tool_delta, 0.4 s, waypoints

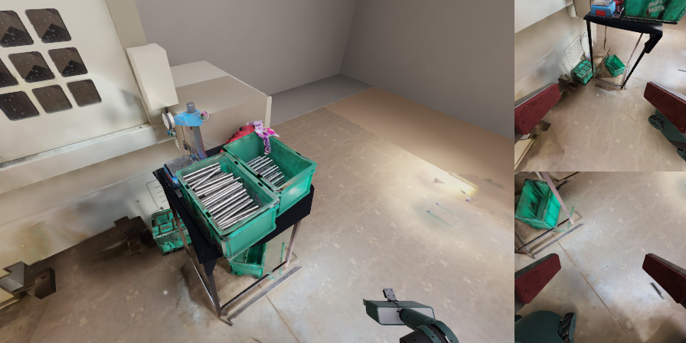R 412 828 258, 3 87 50, 100 -2 -2, 86. L -691 518 167, 44 60 66, 83 0 -56, 86. Base. Head 0 42. Camera 638, 0 67 74, 100 0 0

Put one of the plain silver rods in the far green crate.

R500500500500500500500 L500500500 B517492481
